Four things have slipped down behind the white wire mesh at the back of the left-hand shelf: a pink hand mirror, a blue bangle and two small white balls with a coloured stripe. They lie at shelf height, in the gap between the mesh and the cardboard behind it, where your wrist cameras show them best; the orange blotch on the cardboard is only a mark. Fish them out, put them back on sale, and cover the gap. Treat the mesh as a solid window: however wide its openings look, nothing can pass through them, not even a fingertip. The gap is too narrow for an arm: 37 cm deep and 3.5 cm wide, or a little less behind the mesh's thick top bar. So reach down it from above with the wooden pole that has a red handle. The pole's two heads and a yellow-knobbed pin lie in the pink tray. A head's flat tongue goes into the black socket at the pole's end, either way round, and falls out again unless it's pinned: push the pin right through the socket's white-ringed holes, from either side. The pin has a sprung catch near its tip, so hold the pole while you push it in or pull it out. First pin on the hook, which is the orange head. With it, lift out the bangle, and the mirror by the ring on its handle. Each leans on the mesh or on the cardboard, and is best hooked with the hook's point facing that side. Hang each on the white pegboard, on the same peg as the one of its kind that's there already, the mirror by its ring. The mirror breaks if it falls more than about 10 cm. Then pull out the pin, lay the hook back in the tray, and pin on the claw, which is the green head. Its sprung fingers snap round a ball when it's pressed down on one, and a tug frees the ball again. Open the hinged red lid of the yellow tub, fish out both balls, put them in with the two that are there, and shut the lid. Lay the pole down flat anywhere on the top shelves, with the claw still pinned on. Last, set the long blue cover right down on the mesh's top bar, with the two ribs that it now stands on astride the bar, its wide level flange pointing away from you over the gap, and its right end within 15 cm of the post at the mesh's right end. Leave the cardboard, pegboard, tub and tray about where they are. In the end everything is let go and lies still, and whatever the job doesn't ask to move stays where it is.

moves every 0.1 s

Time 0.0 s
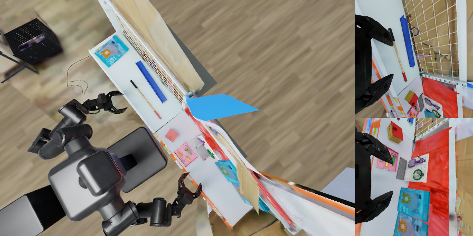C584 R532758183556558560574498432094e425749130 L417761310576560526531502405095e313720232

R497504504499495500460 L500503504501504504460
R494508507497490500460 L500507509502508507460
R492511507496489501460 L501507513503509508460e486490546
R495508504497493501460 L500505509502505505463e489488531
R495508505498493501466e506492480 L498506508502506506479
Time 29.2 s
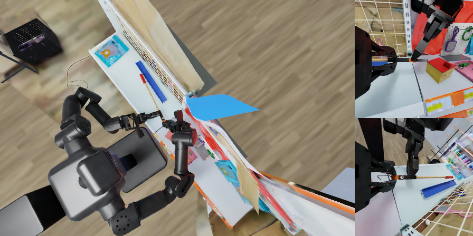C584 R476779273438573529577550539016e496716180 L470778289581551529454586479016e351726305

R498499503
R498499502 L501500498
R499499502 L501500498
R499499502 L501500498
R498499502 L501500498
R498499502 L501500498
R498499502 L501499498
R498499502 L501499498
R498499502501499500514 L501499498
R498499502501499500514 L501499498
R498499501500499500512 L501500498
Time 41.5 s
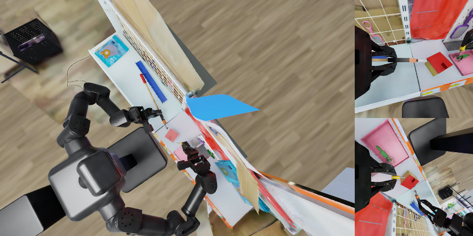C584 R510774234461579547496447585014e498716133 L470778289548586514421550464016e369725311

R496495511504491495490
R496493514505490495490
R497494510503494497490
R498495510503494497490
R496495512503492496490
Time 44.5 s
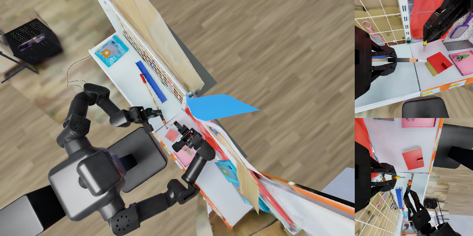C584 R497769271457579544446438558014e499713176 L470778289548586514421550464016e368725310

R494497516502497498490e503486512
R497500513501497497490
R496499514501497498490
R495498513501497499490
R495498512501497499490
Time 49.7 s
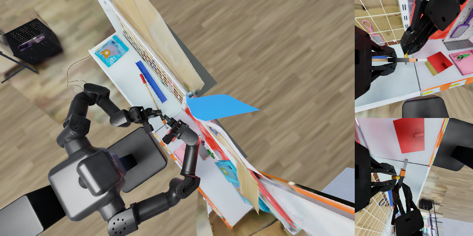C584 R479775282456579542437439549014e501705181 L470779289548587514421549463016e368726310

R497501499
R497501499
R497501499
R497501499
R497501499
R497501499
R497502499
R497502499500499500515
R497502499500499500515
R497501498500499500513
R499500499500500500505 L496504500
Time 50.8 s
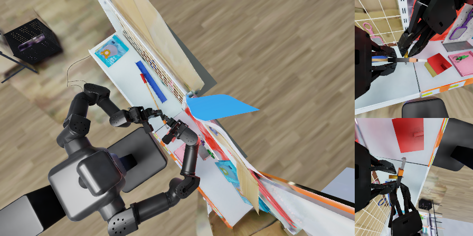C584 R478775282456579542437439548026e501705181 L471778289549586514422551464016e368726310

L497504500
L498503500
L498503500
L498502500
L498502500
L498502500
R504495500 L498503500
R508491499 L497503500
R511489499 L498502500
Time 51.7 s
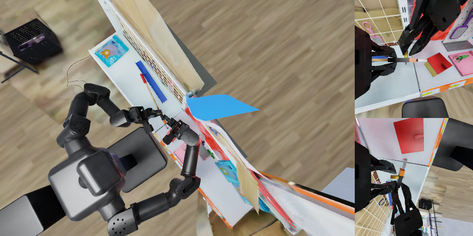C584 R480774281456579542437439549027e502704181 L471778289549586514422550464016e369726310

R512489497 L498504500498498502490
R511490494 L498506500496496504490
R511490492 L499505501496496505490
R510490492 L500503501496496505490
R510490493 L501503501497495505490
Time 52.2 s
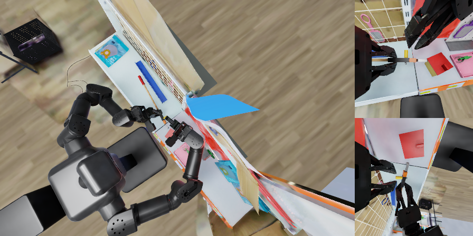C584 R484769278456579542437439549027e504702178 L470780289541590511421542456016e372727309

R507493496 L501502501498497503490
R507496494 L500503500498498502490e503505496
R508496491 L499504501498497503490e504506495
R510496489 L498506499497497504490
R509495489 L499505500497497504490
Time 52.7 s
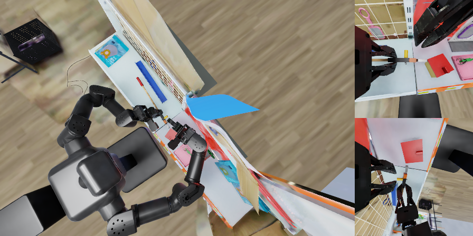C584 R488767273456580542437440549027e505700175 L470781288536593509421536451016e376729308

R509495489 L500503501497496504490
R510495489 L500503501497496504490
R509495490 L500503500498497503490
R509497490 L499503500498497503490
R509498489 L499504500497497504490
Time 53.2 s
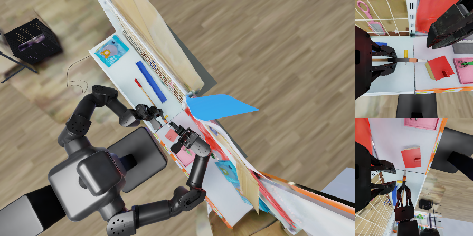C584 R492766268456579542437439549027e507699171 L470783288530595507422529444016e381729308

R510499488 L499504500497497504490
R510499489 L500503501497497504490
R509499489 L500504500497497504490
R509499488 L499504500497497504490
R510499488 L499504500497497504490
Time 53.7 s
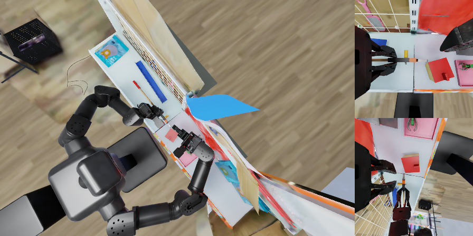C584 R497766262456579542437439549027e508699167 L470784288523597503423521439016e385729307

R506499493 L499502501499498502490
R503500498 L499505500496495506490
L498510499492491511490
Re502493501 L501512501493490510490
Re502492501 L500513501494492509490
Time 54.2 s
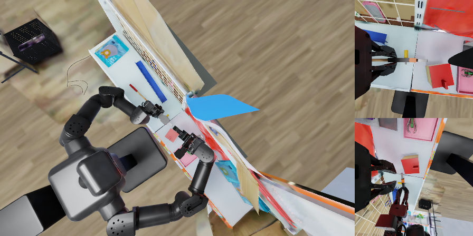C584 R497766261456579543438439549027e508698166 L470787288512599497429507430016e392728306

R502499499 L499510500496496506490
L500509501499498502490e504496502
L499512500e500498502
L498514501
L497512500
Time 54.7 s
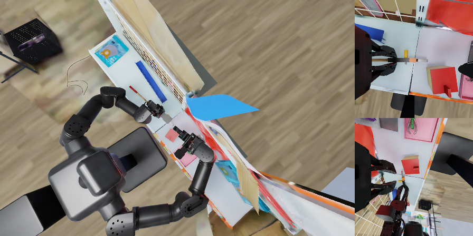C584 R498766261456579542437439549027e508697166 L471793289508600495431502427016e394728306

L497512498
L498512499
L497509499499499501518
L497504499499499501518
L499501499499500501516
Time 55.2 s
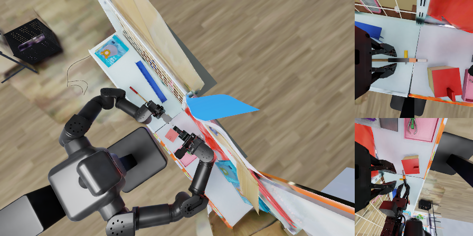C584 R498766261456579542437439549027e508696166 L470796288507600494432501427028e393730304

L498502499499500501507
L498501500
L498501500
L498502499
L498502499
L498502499
L498502499
L498496499499500501507
L498489499500500501507
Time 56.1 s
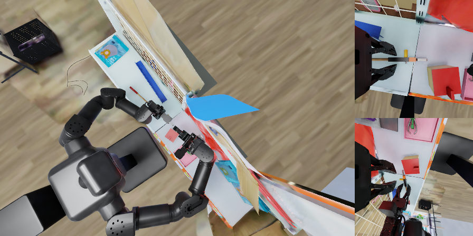C584 R498766261456579542437439549027e508696166 L470795288506600493432499427035e393729305

Re501494501 L500485501500500500505
Re501493501 L500485501
L495491506e496488511
L491497509500500499500e489491510
L489498512
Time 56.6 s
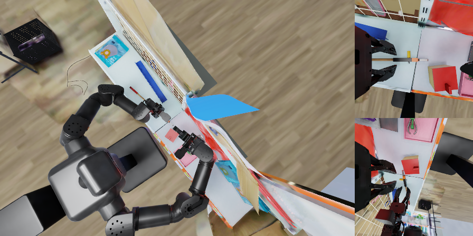C584 R498766260456579542437439549027e509695165 L468791290507600493432500427038e393725308

L488500510
L488501510499500499500
L488501510
L487501510
L488500509499500499500
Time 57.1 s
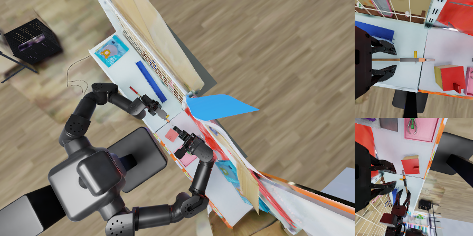C584 R498766261456579542437439549027e509695165 L462790295509599492432500427038e383725311

L488500509
L488501510
L488501509499500499500
Re501494501 L488501510
Re501494501 L487501510
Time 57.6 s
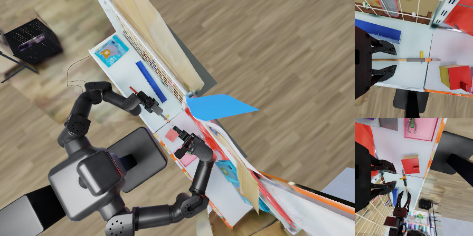C584 R498766261456579542437439549027e509694165 L457790300511599491431500427038e375724312

L487501510499499500500
L487500510
L488500510499500499500
L488501509
L487501510
